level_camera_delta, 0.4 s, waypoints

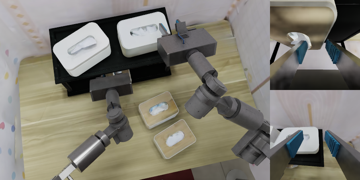R 111 735 428, -27 50 82, 96 6 28, 48. L -103 967 362, -15 68 72, -98 0 -20, 41. Camera 1063, 0 96 28, 100 0 0

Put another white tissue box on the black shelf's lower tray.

R499496500500500501499 L510453454498498495501
